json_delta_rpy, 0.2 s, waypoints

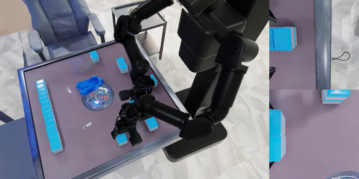R 343 34 80, 25 -1 -97, -2 -100 1, 73. L 483 172 102, 25 0 -97, 97 3 25, 75. Camera 571 581 1116, -22 -53 -82, -92 38 0

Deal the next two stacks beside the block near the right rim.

{"right": {"position": {"x": 3.0, "y": 1.3, "z": 20.1}, "rotation": {"roll": 0.3, "pitch": -0.3, "yaw": -0.2}, "grip": 0.53}, "left": {"position": {"x": -0.2, "y": 0.0, "z": -0.2}, "rotation": {"roll": -0.1, "pitch": 0.0, "yaw": 0.0}}}
